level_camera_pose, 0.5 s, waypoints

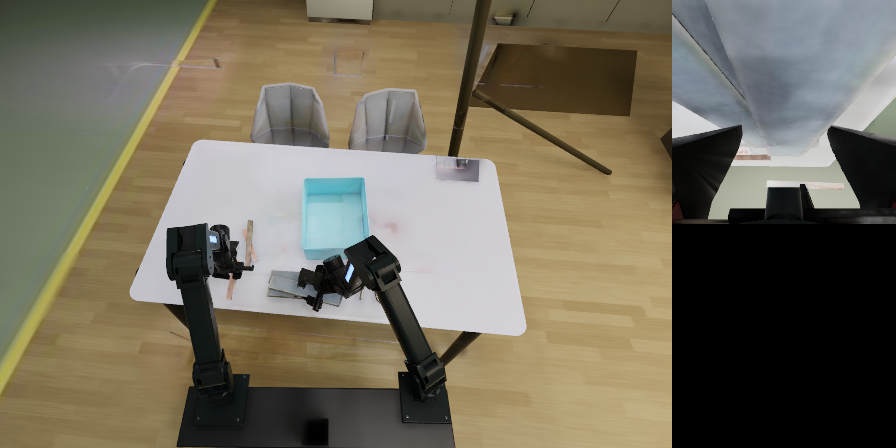R -100 1187 498, -69 70 18, -24 2 -97, 67. L -356 1140 519, -1 100 0, -100 -1 6, 21. Camera 1216, 0 84 54, 100 0 0
R475797375431570518476502403067 L411785380499600500400499506021

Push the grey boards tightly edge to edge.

R475796374430570517476500403068 L411785380499600500400499506000
